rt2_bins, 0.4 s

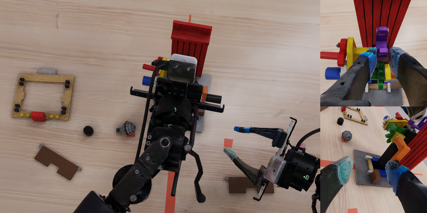R 261 -112 131, 37 92 -10, 84 -28 47, 38. L 372 -6 175, 86 -10 -49, -11 -99 1, 14. Camera 45 9 909, 33 3 -94, 9 -100 0

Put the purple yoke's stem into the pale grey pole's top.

0 128 128 128 128 128 128 149 128 128 124 128 128 128 255
